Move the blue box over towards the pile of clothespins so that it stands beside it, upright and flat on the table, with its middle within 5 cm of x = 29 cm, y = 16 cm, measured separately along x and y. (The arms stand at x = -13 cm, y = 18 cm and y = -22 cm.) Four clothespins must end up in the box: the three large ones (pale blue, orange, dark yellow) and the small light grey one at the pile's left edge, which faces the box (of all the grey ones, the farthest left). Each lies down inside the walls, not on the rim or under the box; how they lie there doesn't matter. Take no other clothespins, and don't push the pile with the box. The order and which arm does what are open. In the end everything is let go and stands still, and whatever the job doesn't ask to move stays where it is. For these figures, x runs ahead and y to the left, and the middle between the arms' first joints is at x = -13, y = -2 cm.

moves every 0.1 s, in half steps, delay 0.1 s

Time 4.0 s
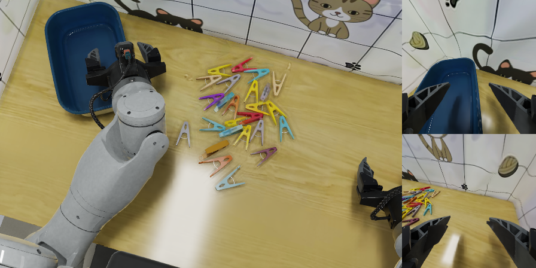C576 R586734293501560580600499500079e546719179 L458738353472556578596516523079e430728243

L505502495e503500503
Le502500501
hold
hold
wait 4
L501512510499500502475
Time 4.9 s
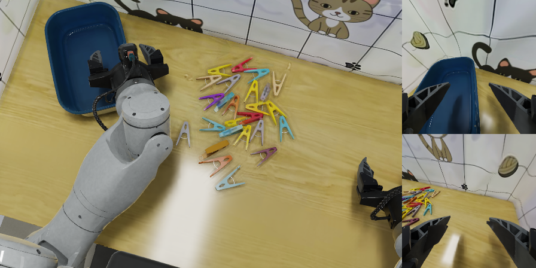C576 R586734293501560580600499500079e546719179 L458738352471556577596517523079e431728244

L501526520499502502475
L501536529500502500460
L497536530501502502472
L497522519499502502486
L497512513
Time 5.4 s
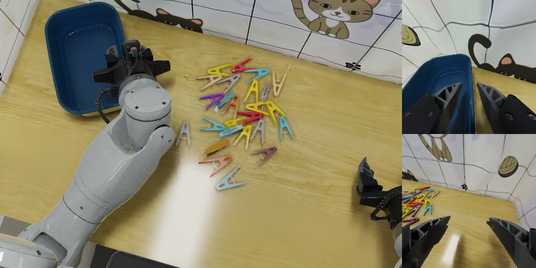C576 R586734293501560580600499500079e546719179 L459745357472557578596518522029e429727246

L499510513
L497512511500498500471e508500500
L498508509502498499471e508502500
L500506506500500500485
L499506504
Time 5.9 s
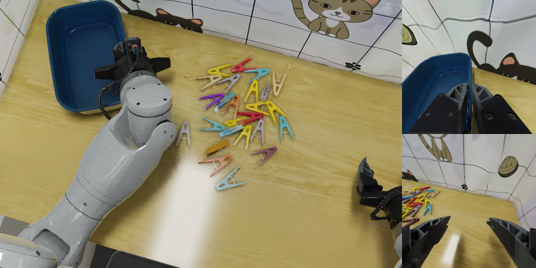C576 R586734293501560580600499500079e546719179 L459747359472556578596518522003e430727247

L501506502
L500504500
L499502498
hold
L499500498
L502498499
L502490499
